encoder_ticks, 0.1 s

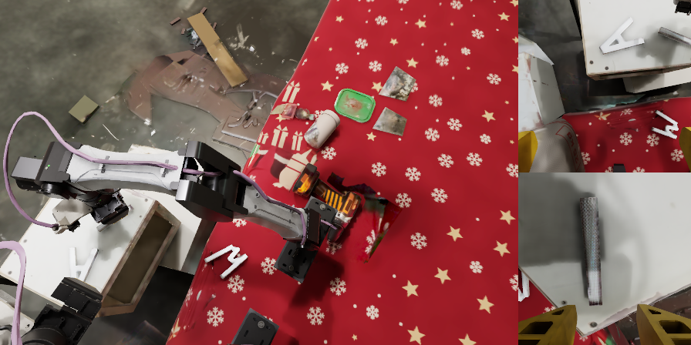R joints 23 130 123 -77 0 -45, 427 21 468, 9 4 -100, 92 -38 7, 39. L joints 14 78 97 -82 6 11, 277 211 657, 46 0 -89, 3 -100 1, 94. Camera 37 19 1180, 18 -31 -93, -86 -50 0
2307,3530,3445,1172,2048,1538,39,2204,2933,3146,1111,2120,2170,94

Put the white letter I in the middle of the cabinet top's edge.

2307,3533,3448,1167,2048,1540,38,2204,2933,3146,1111,2120,2170,94
